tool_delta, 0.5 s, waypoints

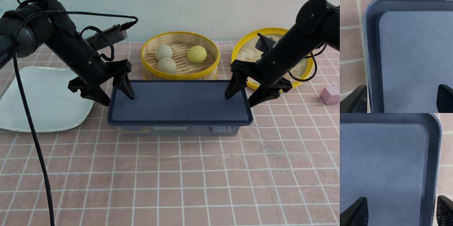R 161 440 467, -43 90 9, 90 43 4, 56. L -115 437 465, 43 90 11, 90 -43 -5, 56. Camera 526, 0 73 69, 100 0 0

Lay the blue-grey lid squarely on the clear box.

R502507500499501499501 L501490501501499499499
